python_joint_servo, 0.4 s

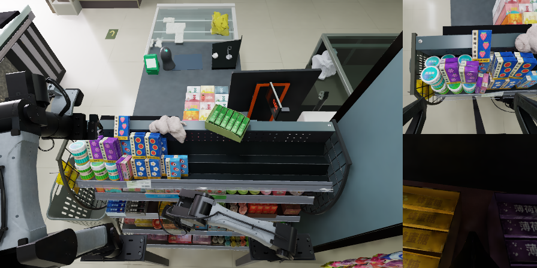R joints 70 183 92 32 44 50, 262 84 -314, 78 9 -62, 12 -99 1, 0. L joints 13 76 98 -82 7 12, 277 323 312, 51 -1 -86, -2 -100 0, 98. Camera -80 -27 825, 54 1 -84, -1 -100 -2
right.servo_j([1.215, 3.196, 1.598, 0.553, 0.771, 0.865])
right.gripper.move(0.000)
left.servo_j([0.228, 1.329, 1.710, -1.437, 0.122, 0.212])
left.gripper.move(0.098)

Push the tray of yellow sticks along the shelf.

right.servo_j([1.208, 3.269, 1.716, 0.701, 0.717, 0.719])
